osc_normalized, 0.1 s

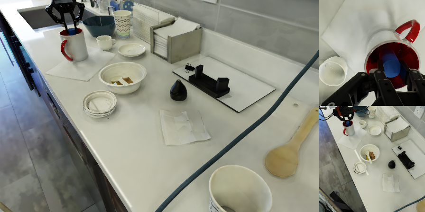R 602 287 120, 1 -2 -100, -77 64 -2, 30. Camera 64 -426 406, 67 40 -63, 51 -86 -1

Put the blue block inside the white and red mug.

[-0.002, 0.000, -0.018, 0.000, 0.000, 0.000, 1.00]
